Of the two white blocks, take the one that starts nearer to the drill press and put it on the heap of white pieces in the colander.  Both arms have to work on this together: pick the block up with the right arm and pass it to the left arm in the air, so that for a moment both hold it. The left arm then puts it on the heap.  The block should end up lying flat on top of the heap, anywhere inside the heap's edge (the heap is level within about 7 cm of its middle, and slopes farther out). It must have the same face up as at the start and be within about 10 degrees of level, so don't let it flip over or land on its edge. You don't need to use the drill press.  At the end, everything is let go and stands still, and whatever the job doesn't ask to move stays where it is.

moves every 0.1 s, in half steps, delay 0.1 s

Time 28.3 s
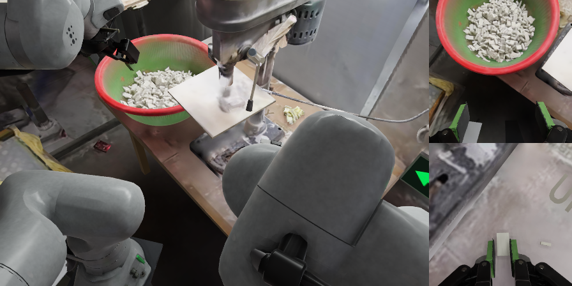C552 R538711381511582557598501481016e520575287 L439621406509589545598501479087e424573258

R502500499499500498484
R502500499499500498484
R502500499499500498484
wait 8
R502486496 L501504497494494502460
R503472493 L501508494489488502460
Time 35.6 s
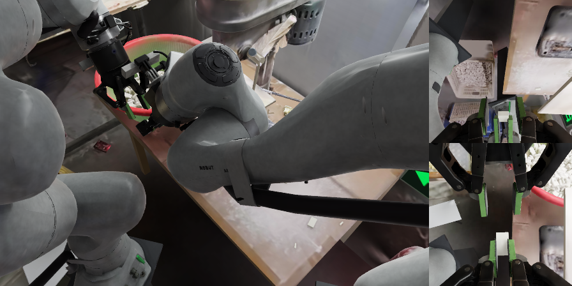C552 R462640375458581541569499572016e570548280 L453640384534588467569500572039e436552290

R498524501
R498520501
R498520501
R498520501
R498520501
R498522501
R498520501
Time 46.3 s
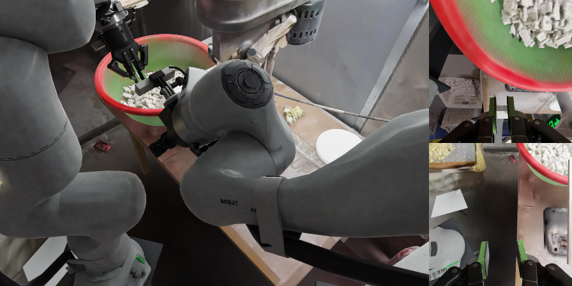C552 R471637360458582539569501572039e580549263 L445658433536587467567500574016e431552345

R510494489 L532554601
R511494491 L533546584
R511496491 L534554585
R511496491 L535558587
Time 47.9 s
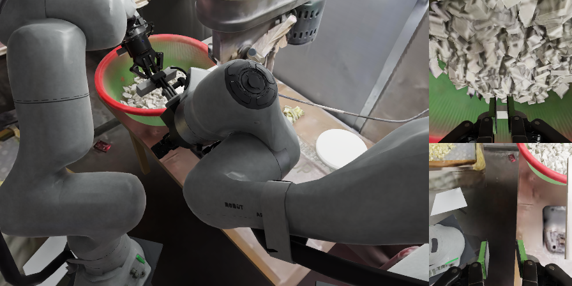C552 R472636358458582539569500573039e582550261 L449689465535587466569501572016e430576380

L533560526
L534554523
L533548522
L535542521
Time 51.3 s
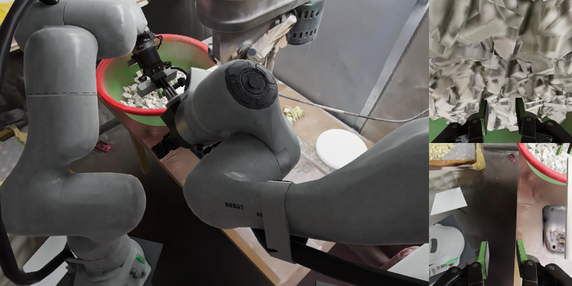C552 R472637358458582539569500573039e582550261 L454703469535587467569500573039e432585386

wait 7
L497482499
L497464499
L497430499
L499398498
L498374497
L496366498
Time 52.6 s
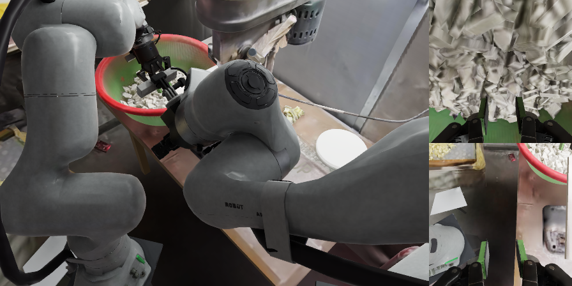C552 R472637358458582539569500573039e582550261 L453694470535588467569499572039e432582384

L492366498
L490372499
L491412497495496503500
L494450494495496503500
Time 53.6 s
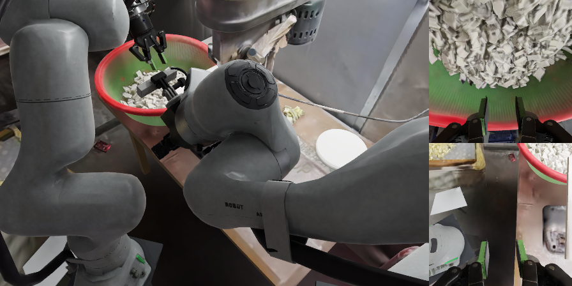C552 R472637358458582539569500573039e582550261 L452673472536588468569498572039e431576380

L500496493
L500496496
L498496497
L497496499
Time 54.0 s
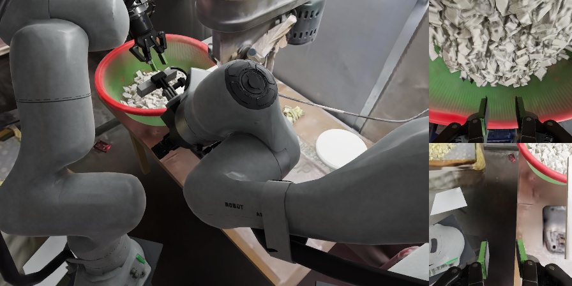C552 R472637359458582539569500573039e582550261 L452673471536587467568499573039e431576380

L496496500
L496496500
L496496500
L496496500
L496498500
L496498500
hold
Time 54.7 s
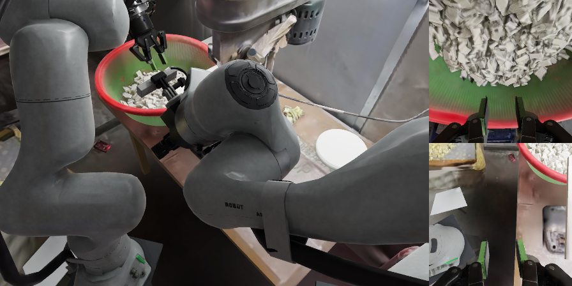C552 R472637359458582539569500573039e582550261 L452673471536587467568500573039e431576380

hold
hold
hold
hold
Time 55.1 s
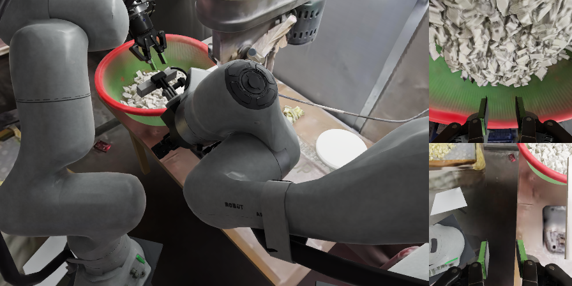C552 R472637359458582539569500573039e582550261 L452673471535587467568500573039e431576380

hold
hold
hold
hold
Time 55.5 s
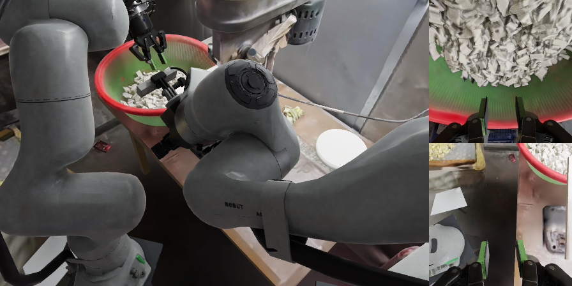C552 R472637359458582539569500573039e582550261 L452673471535588467569500573039e431576380

hold
hold
hold
hold
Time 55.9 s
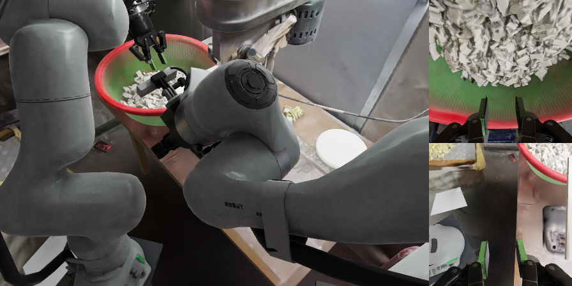C552 R472637359458582539569500573039e582550261 L452673471535588467569500573039e431576380

done
